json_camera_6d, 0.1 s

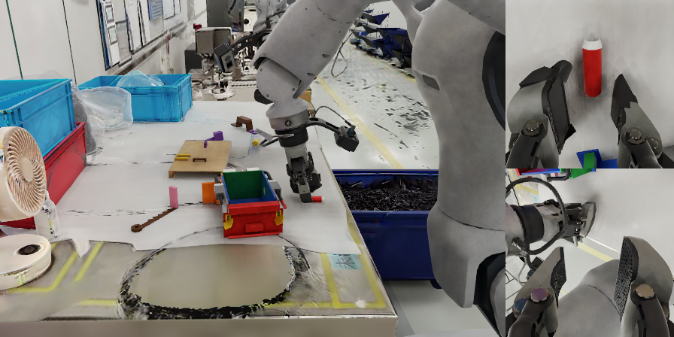R 29 -163 993, -8 94 -33, 9 34 94, 38. L 109 51 887, 26 90 35, -8 38 -92, 26. Camera 400, 0 -93 -38
{"right": {"position": [0.029, -0.163, 0.993], "rotation": [-0.993, -0.040, 0.112, 0.092, 0.339, 0.936], "gripper": 0.038}, "left": {"position": [0.109, 0.051, 0.887], "rotation": [0.963, -0.207, -0.171, -0.082, 0.380, -0.922], "gripper": 0.026}}

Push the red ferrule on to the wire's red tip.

{"right": {"position": [0.029, -0.163, 0.993], "rotation": [-0.993, -0.042, 0.113, 0.092, 0.339, 0.936], "gripper": 0.036}, "left": {"position": [0.112, 0.056, 0.889], "rotation": [0.962, -0.212, -0.173, -0.083, 0.378, -0.922], "gripper": 0.022}}
